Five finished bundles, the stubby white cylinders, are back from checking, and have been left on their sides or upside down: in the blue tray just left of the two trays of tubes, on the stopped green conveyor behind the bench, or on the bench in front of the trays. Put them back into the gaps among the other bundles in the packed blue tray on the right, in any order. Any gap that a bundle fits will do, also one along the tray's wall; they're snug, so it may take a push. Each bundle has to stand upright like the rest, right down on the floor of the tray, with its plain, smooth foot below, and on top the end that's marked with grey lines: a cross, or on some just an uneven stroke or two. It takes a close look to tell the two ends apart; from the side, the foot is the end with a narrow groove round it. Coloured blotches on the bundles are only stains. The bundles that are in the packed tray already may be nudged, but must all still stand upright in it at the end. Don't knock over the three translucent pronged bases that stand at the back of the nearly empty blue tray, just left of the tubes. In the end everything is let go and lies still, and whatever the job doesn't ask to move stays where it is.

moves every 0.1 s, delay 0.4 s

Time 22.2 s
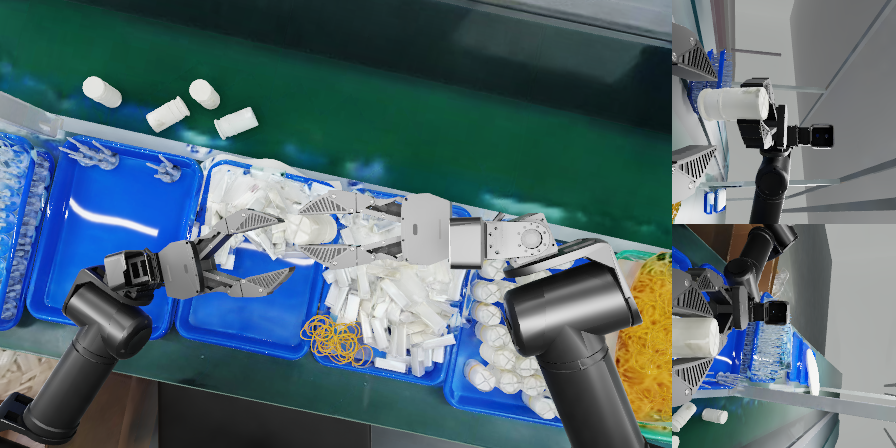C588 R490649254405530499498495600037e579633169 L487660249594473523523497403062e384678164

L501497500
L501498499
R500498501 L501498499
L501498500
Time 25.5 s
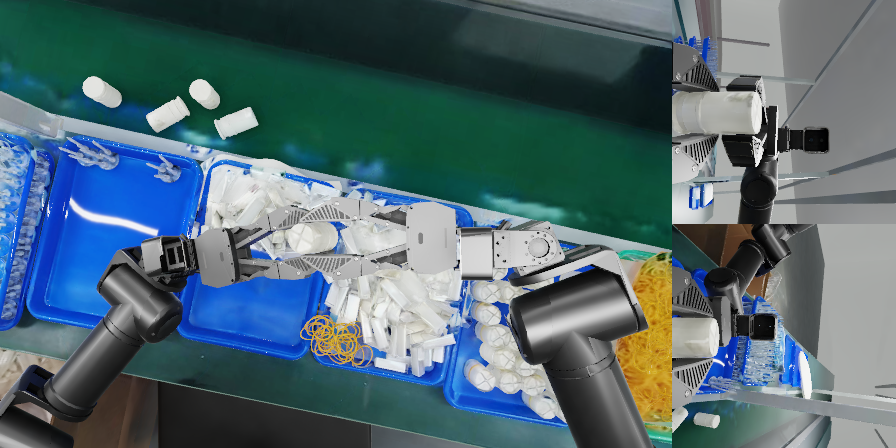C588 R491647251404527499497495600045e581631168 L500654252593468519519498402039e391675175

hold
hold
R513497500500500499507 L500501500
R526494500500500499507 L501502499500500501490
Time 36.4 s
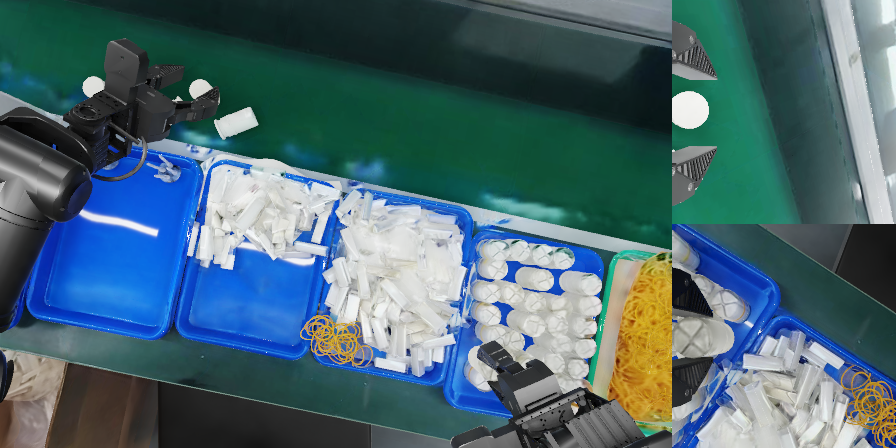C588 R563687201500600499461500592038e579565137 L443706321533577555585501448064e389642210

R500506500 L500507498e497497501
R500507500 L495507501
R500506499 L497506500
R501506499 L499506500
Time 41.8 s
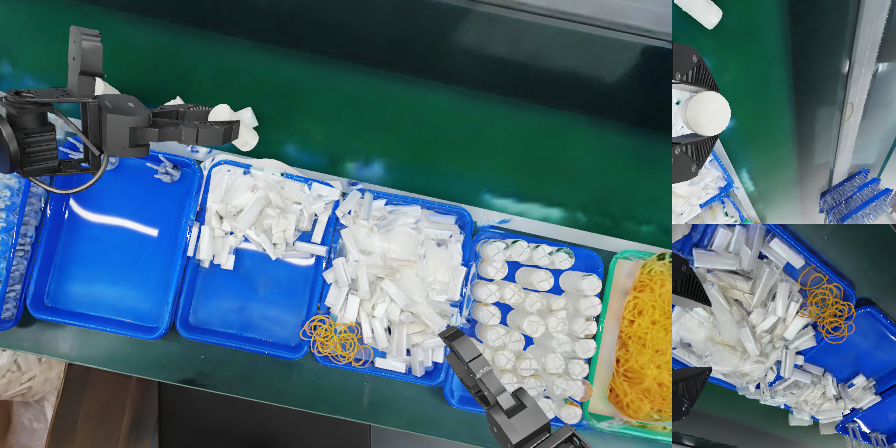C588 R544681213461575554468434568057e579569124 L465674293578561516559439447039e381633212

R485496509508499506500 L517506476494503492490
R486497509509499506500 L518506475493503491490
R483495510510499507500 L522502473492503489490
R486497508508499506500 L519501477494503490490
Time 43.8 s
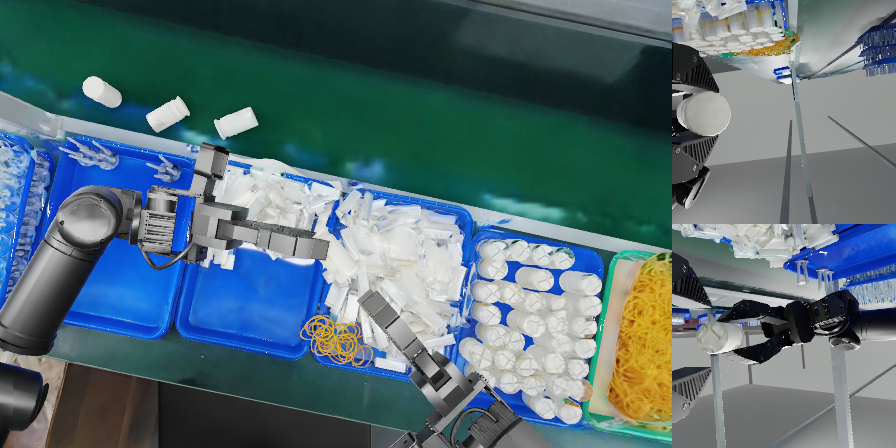C588 R511662233435501576505400506057e590598140 L500662248597488479486402488039e391655201

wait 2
R491500512
R481501523
R484498518
R488498514501499501493
R489500515501500501493 Le495495504
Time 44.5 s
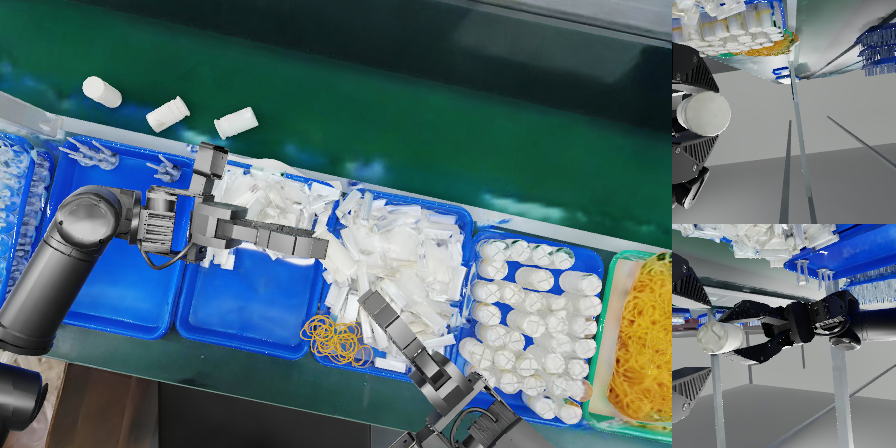C588 R511663234435501576505400506057e590599141 L500662248597488479486402488039e391655201

R492499510501500500470 Le495495504
R498500503500500500473 L501503498
R501500501500500500481
R501500501500500500490
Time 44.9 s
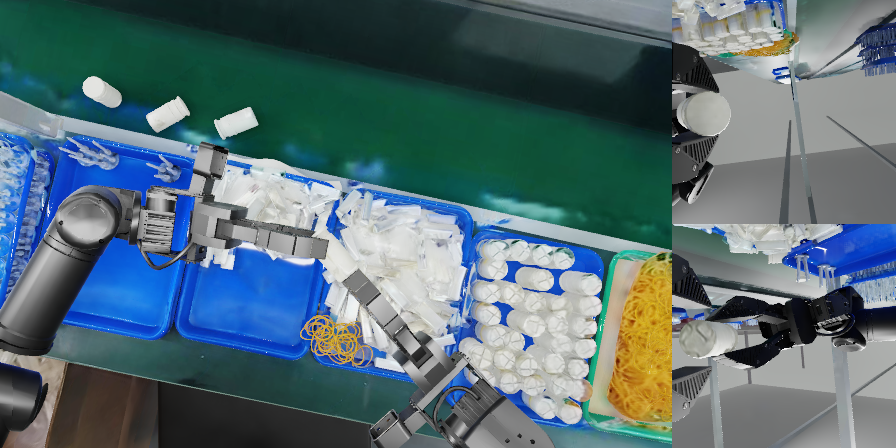C588 R505663241435500576505400505054e590604146 L500662249597488480485402488039e391655201

R501500501500500500490
R501500501500500500490
L501499499500501500515
L500499499500501500515
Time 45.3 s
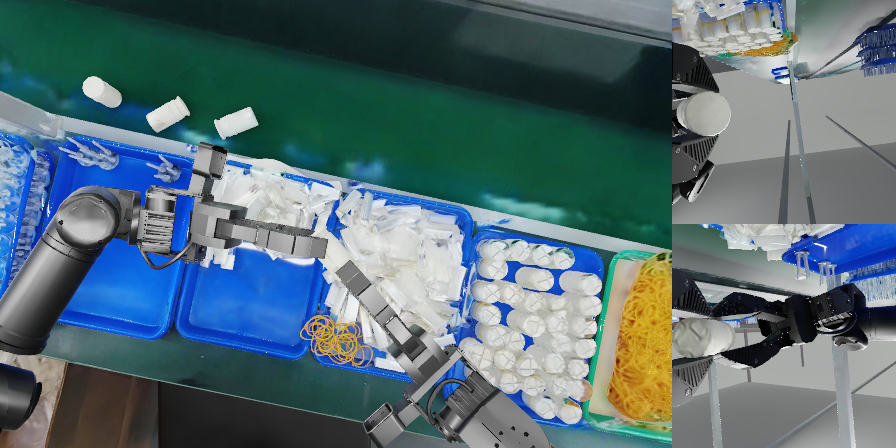C588 R503662242435500576505400505037e590605148 L500662249597488480486402488039e390654202

L501500499500500500513
L501502500500500500506
hold
hold
hold
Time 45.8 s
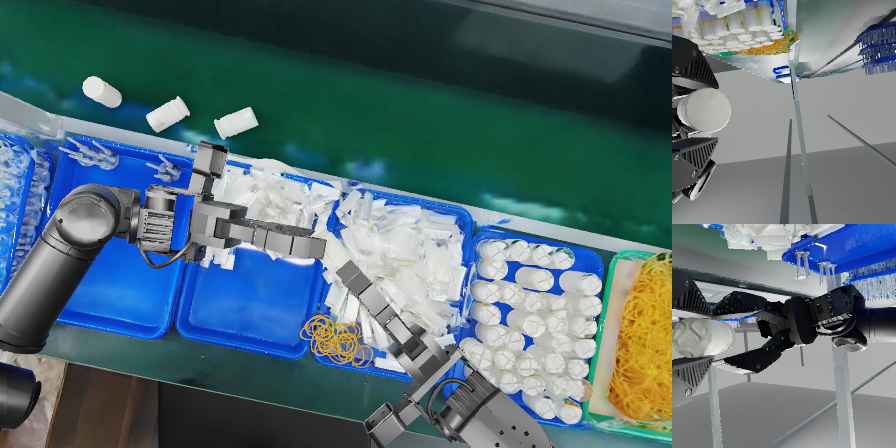C588 R503663242434500576506400505037e590605148 L500661248597488479485402488049e390654202

hold
R507500492 L488502502500500501508
R513500485 L475502505500500501508
R517502483494501495490 L476490507506500506506
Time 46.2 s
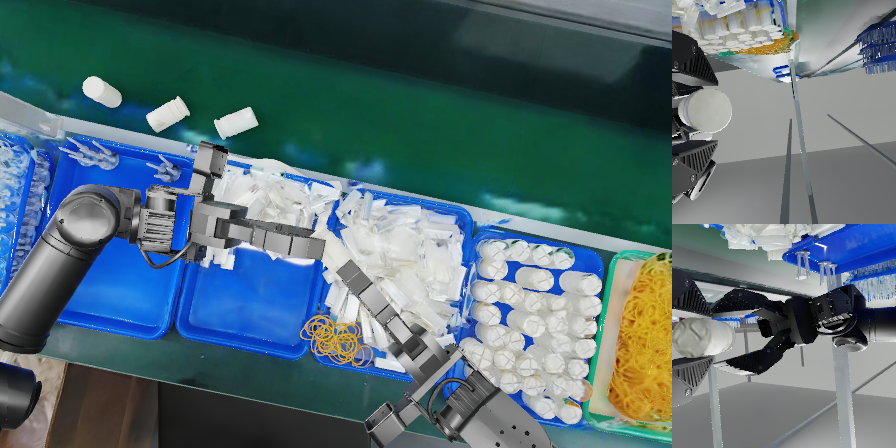C588 R504662242435500576505400505037e590605148 L500662248597488479485402488053e389654202

R516501484489501491490 L486477506512501510500
R519496484490501490490 L488470509515502510500
R521496483490500490490 L487476512514502512500
R524497481489500491490 L487483515514502513500
R527497479490501490490 L487485517514502512500e491462517
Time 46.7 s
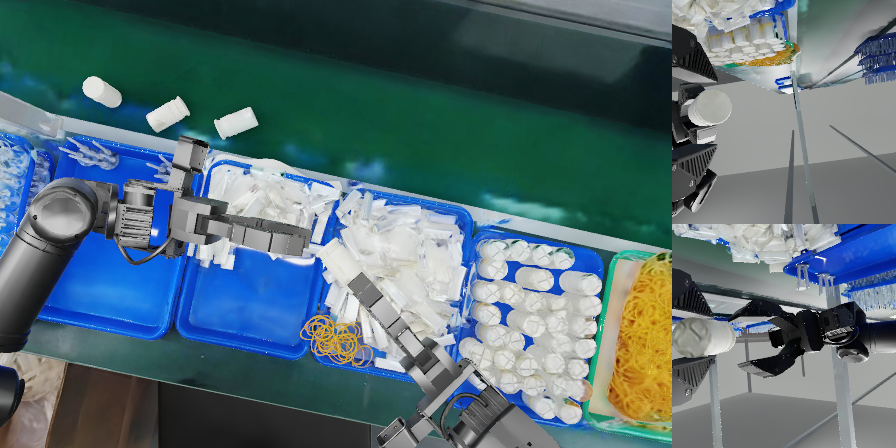C588 R508663237435508575501401511037e589599142 L493661250597496478492402483060e385651203

R529499478490501490490 L486492519514502512500e493461516
R529500478490501491490 L486498521514502513500
R520500487494500494490 L491499514508501508500
R521501487494500494490 L493500514507501507500
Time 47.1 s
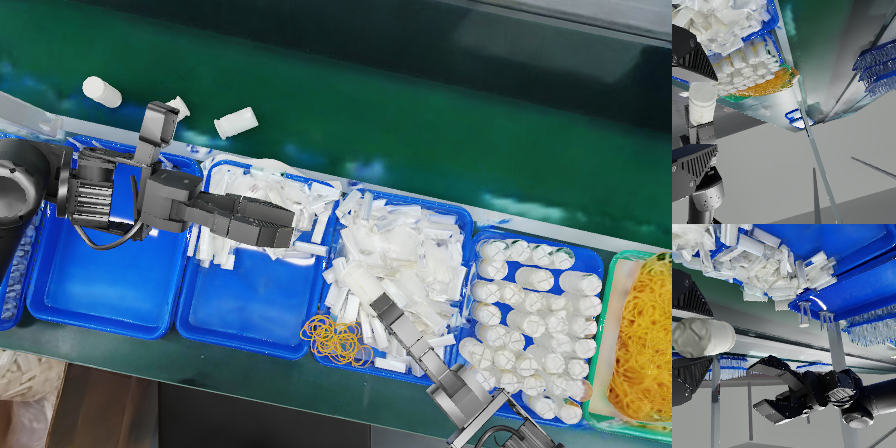C588 R517663229437529572487405527037e586586129 L488652255596517476507407463060e381640209

R526503481491501492490 L490507517510501510500
R524502485493501493490 L492501514509501507500
R523502485493501493490 L492504515508501507500
R528503481492501492490 L490511520509501510500e505477506
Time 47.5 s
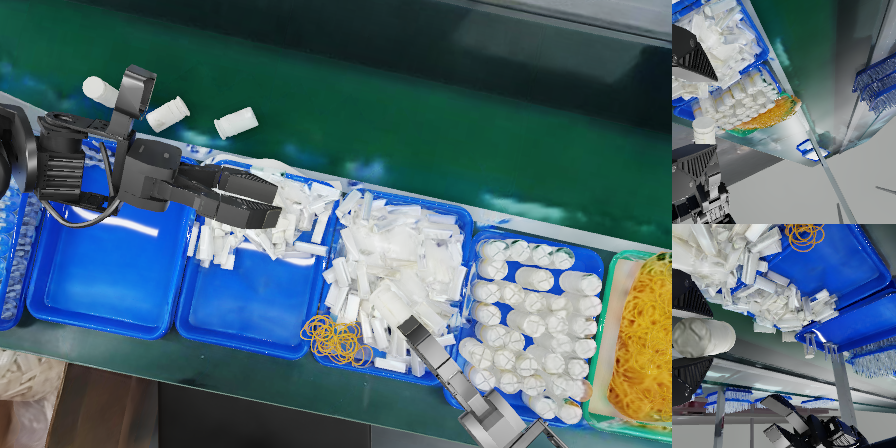C588 R526663221441544568477411539037e580575121 L484651262591534478519416448060e380628214

R525502484493501493490 L493507517508501508500e505479505
R525503484493500493490 L491512518509501509491
R528504480492500493490 L489516520510502510491
R526504484493501493490 L492511517509502508493
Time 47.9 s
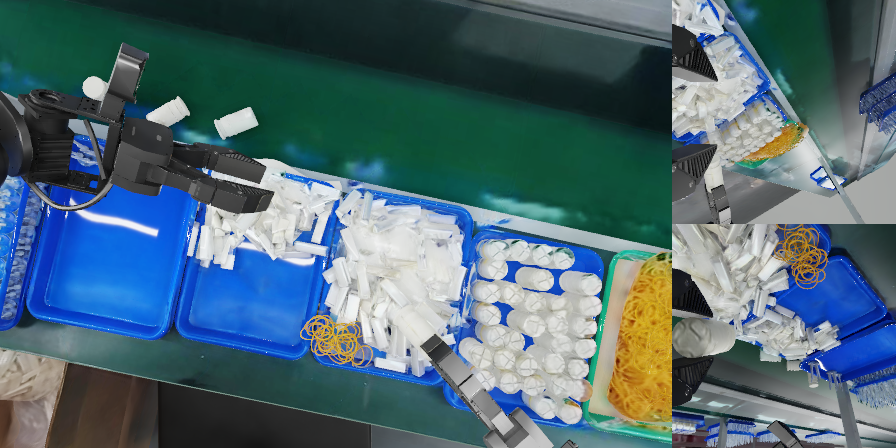C588 R536664214447558562469419549037e576568118 L480654269586547482527427438060e382621216

R525504484492501493490 L492514517509501508500
R528505480491500492490 L490519521510501509500
R525504484493500493490e494493499 L492516516508501507500
R524505484493501493490 L492518517508501508500
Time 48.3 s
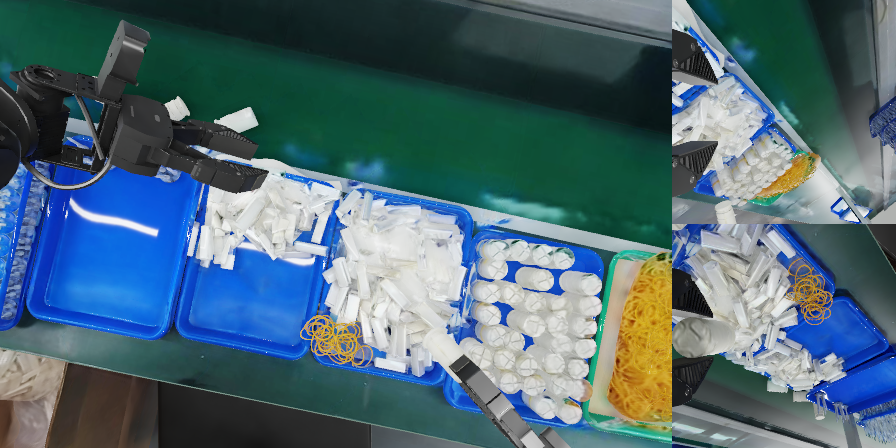C588 R546666206453569555462428558037e571562117 L477658276579560487534440428054e385614218

R527505482491501492490 L490524521511501510500
R522504485493500494490 L494518515508501508500
R521505486493500494490 L493520514507501508500
R524508483491500492490 L492525518510502509500
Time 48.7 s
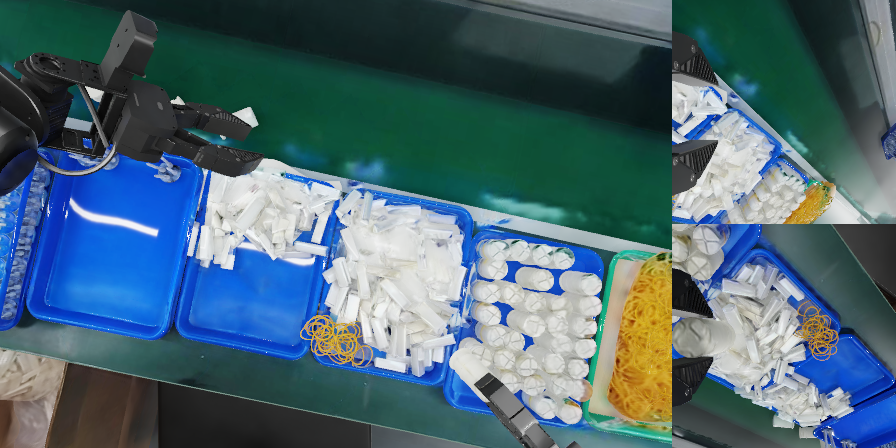C588 R556668199460579547455439565037e568558117 L473665284572570495538454420052e388612218

R520506487493501493490 L493522514508501507500
R518506487493501494490 L493525512508501508500
R521508485491500492490 L492530516510501510500
R517507488493500494490 L495526511507501508500
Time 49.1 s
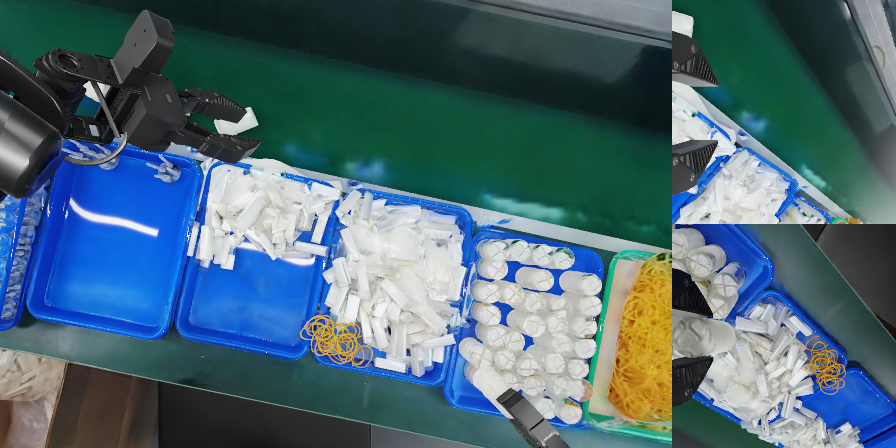C588 R565670192468587537450452572037e567555120 L470674292562578504541471414052e391612219

R515507490493500494490 L495527509507501508500
R517510489491501492490 L493531513510501509500
R513508492493500494490 L495528507508502507500
R508509492493500494490 L497529505507502508500
